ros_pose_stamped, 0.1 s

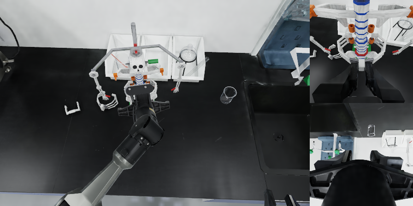R 209 -331 268, 85 -15 -50, 15 99 -4, 33. L 502 41 226, 74 14 -65, 19 -98 0, 11. Camera 170 -13 839, 47 2 -88, 4 -100 0
right_pose: {position: {x: 0.2092, y: -0.3311, z: 0.2676}, orientation: {x: 0.058, y: 0.864, z: -0.054, w: 0.498}}
right_gripper: {position: 0.0330}
left_pose: {position: {x: 0.5024, y: 0.0414, z: 0.2262}, orientation: {x: -0.905, y: -0.085, z: -0.414, w: 0.039}}
left_gripper: {position: 0.0110}

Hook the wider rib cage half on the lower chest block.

right_pose: {position: {x: 0.2092, y: -0.3312, z: 0.2678}, orientation: {x: 0.058, y: 0.863, z: -0.055, w: 0.498}}
right_gripper: {position: 0.0341}
left_pose: {position: {x: 0.5030, y: 0.0422, z: 0.2283}, orientation: {x: -0.905, y: -0.085, z: -0.415, w: 0.042}}
left_gripper: {position: 0.0000}
